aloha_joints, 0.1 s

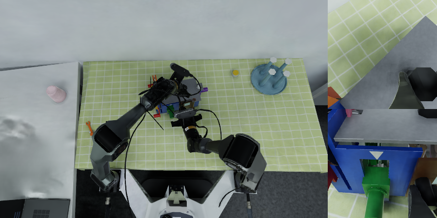R joints 60 109 -37 58 -46 -22, 314 -39 67, 84 21 -50, 24 -97 0, 16. L joints -41 112 -96 6 47 -11, 394 -26 160, 41 -29 -86, -56 -83 1, 34. Camera -4 -1 999, 33 5 -94, 0 -100 -6
[-0.715, 1.950, -1.673, 0.103, 0.817, -0.197, 0.34, 1.045, 1.899, -0.650, 1.005, -0.811, -0.390, 0.16]

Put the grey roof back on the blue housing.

[-0.714, 1.955, -1.668, 0.101, 0.816, -0.197, 0.22, 1.045, 1.899, -0.651, 1.005, -0.811, -0.390, 0.00]
